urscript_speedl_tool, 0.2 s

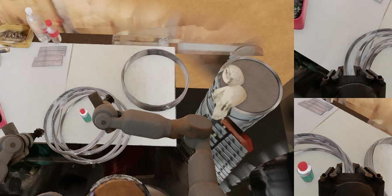R -188 1113 494, -15 77 63, 87 -20 45, 28. L -495 1183 337, -3 89 46, 86 -21 46, 28. Camera 1259, 2 91 40, 100 -2 0

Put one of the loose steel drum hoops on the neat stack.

speedl(in_tool([-0.007, 0.002, -0.003, 0.00, 0.00, 0.00]), a=5) # right
rq_move(186) # right
speedl(in_tool([0.000, 0.000, 0.000, 0.00, 0.00, 0.02]), a=5) # left
rq_move(185) # left
